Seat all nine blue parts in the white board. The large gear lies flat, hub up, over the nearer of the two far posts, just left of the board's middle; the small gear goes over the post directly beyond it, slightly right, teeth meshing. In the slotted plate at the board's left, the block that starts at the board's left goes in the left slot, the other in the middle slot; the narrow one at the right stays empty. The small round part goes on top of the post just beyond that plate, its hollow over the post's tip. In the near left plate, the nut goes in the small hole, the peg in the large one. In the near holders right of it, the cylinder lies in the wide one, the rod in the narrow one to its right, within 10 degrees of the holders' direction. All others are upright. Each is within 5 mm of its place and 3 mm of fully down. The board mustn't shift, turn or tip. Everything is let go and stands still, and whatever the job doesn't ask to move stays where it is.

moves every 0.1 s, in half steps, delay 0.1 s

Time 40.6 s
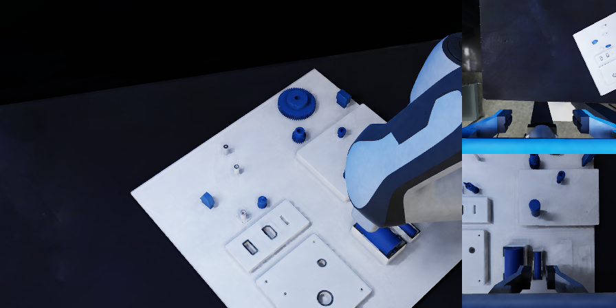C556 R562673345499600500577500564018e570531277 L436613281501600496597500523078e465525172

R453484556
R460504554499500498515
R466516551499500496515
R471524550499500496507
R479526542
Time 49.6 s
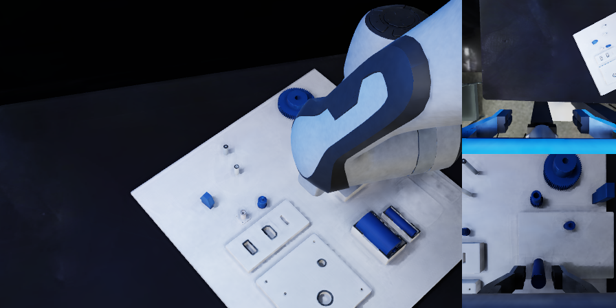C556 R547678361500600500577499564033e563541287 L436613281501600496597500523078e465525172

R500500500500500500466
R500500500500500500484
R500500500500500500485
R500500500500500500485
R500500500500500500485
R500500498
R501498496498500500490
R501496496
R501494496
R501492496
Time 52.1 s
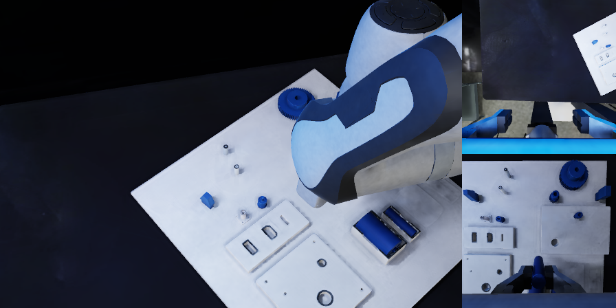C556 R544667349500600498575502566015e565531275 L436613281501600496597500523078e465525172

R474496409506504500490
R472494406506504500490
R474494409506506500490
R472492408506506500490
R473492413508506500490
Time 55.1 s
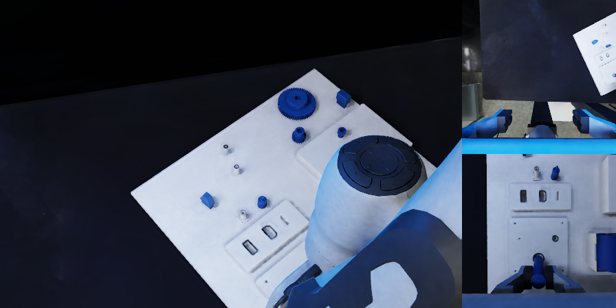C556 R534674314500600501577499564015e561527266 L436613281501600496597500523078e465525172

R500496498
R500496498
R500496498
R500496498
R500496498
R500496498
R500496498
R500496498
R500496498
R500496498
R500496498
R501498496
R501498496
R501500496
R501500496
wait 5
R500502500
R500504500
R500506500
R500506500
R500508500
R500508500
R500508502
R500508502
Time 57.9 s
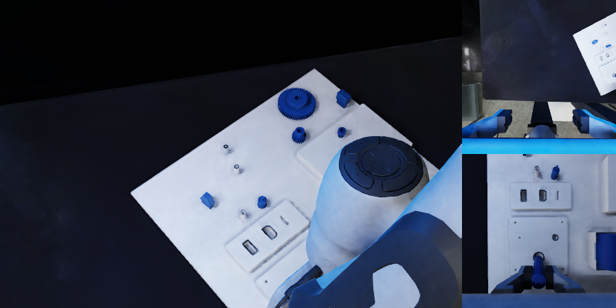C556 R535674314500600501577499564015e561527265 L436613281501600496597500523078e465525172

R498508501
R498508501
R500510502
R500510502
R499508504
R497506503
R497504503
R497502505
R499502506
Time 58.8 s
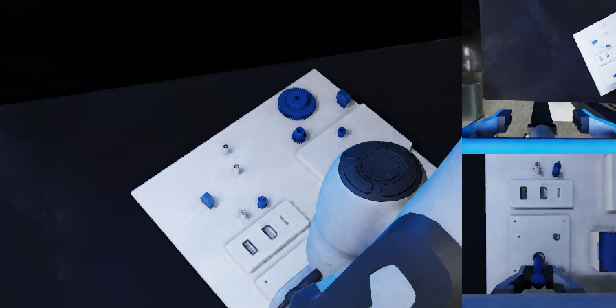C556 R535676313500600501576499564015e560527266 L436613281501600496597500523078e465525172

R499500504
hold
R500502500
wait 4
R500502500
hold
hold
hold
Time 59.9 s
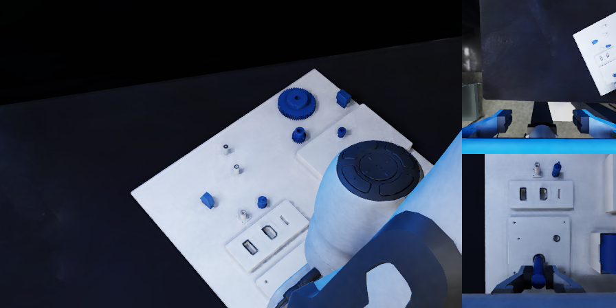C556 R534676314500600501576499564015e560528267 L436613281501600496597500523078e465525172

R500502500
R500502502
R500504500
R500506500
R500506500
R500506500
R500508500
R500508500
R500510500
R500512500
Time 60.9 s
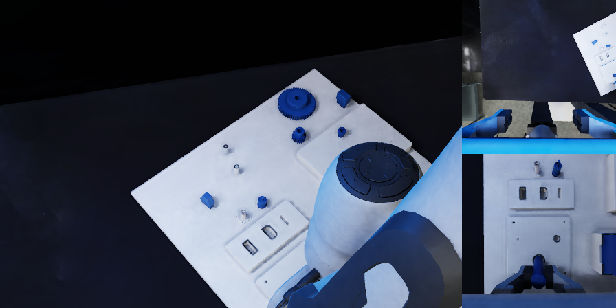C556 R534677314500600501576499564015e559528268 L436613281501600496597500523078e465525172

R500510500
R500506500
hold
hold
hold
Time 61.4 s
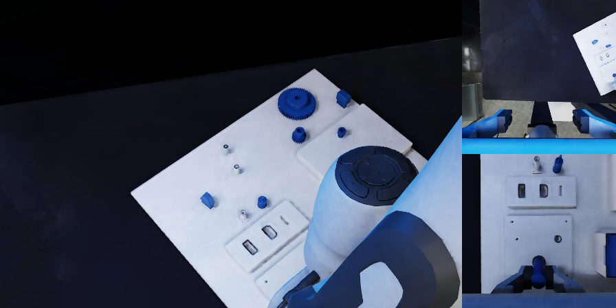C556 R534678314500600501576499564015e559529269 L436613281501600496597500523078e465525172

hold
R500500500500498500514
R500500500500498500510
R500500500500500500510
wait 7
R502492500
R502484500
R501464502
R503446505
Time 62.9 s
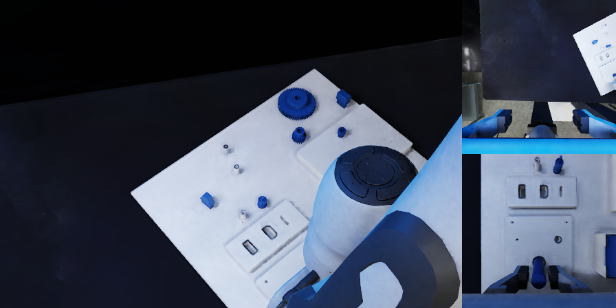C556 R534678314500600501576499565025e559529269 L436613281501600496597500523078e465525172

R509442531
R517444556
R518458550
R521472563
R522484569494496499500
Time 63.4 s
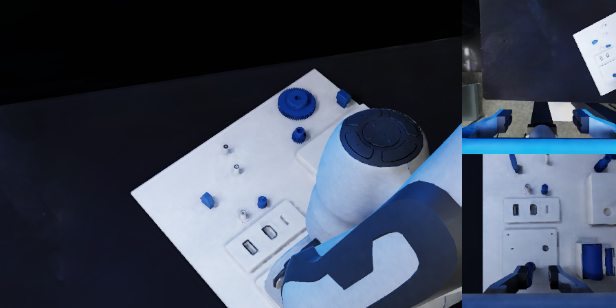C556 R535671322499600503577499563025e562527266 L436613281501600496597500523078e465525172

R522490576494496499500
R522496586494496499500
R521502590494498499500
R519506589494498499500
R518508593494498499500
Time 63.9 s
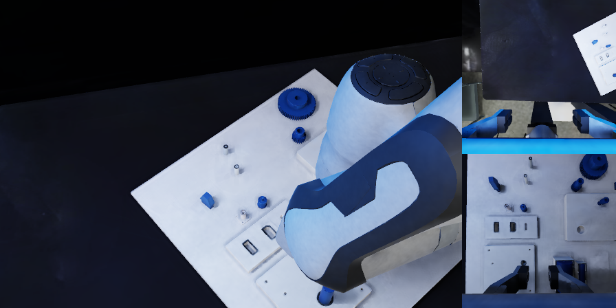C556 R538669335499600503577498564025e564528270 L436613281501600496597500523078e465525172

R519508596494498499500
R520506594492498498500
R519506596492498500500
R519506598494498500500
R518506593494498500500
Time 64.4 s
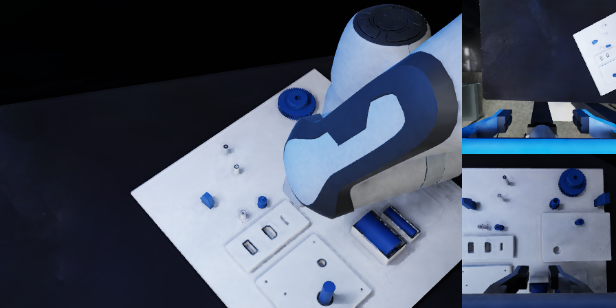C556 R541669354500600503577498564025e564533279 L436613281501600496597500523078e465525172

R518506593494498500500
R516506591494496500500
R511506577494496500500
R510512566494498500500
R509516556494498500500
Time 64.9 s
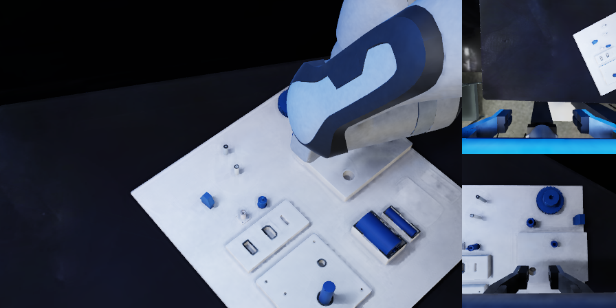C556 R544669369500600503577497564025e565539286 L436613281501600496597500523078e465525172

R507516547494498500500
R507514537493498502500
R506514526493498502500
R504516517493498502500
R503516513494498500500
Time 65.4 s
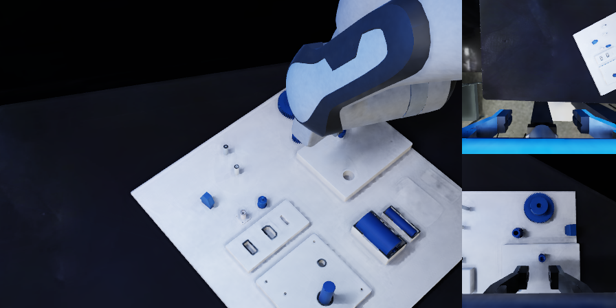C556 R546673378501600503577498564025e565544291 L436613281501600496597500523078e465525172

R501516511494498500500
R500512508496496501500
R501512504
R501512502
R501508502
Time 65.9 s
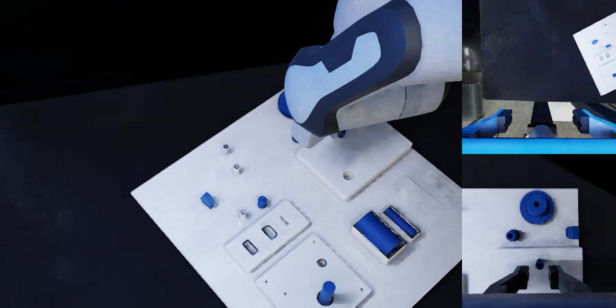C556 R546676379501600502577498564025e564547294 L436613281501600496597500523078e465525172

R501504504
R501500504
R501498504
R501496504
R501496504
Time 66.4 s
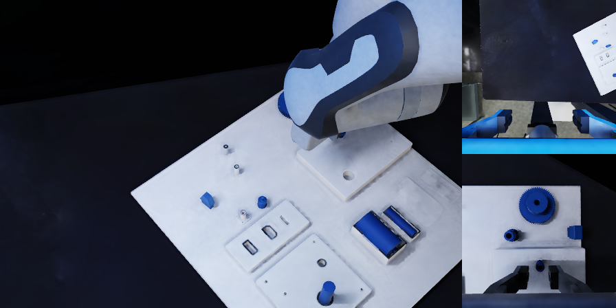C556 R546677379501600502577498564025e564548294 L436613281501600496597500523078e465525172

R501496502
hold
hold
hold
hold
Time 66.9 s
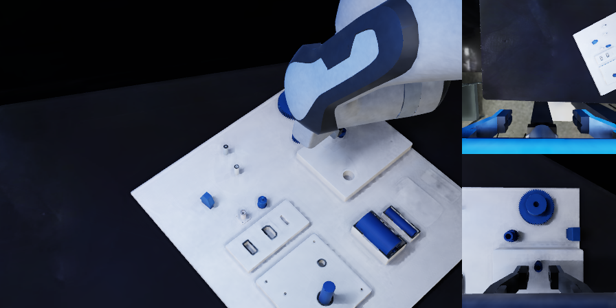C556 R546677379500600502576499565025e564548294 L436613281501600496597500523078e465525172

hold
hold
R500506498
R500510498
R500514498
